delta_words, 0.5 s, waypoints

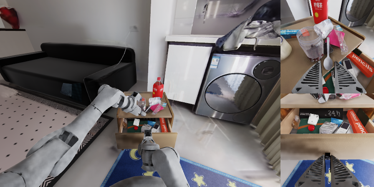R 40 659 474, 0 75 67, 100 0 -1, 16. L 15 548 658, 42 74 52, 78 0 -62, 40. Base. Camera 879, 0 50 87, 100 0 0

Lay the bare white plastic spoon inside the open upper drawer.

R tipaway 0 close 11 L right 6 down 7 away 4 tipaway 0 open 1
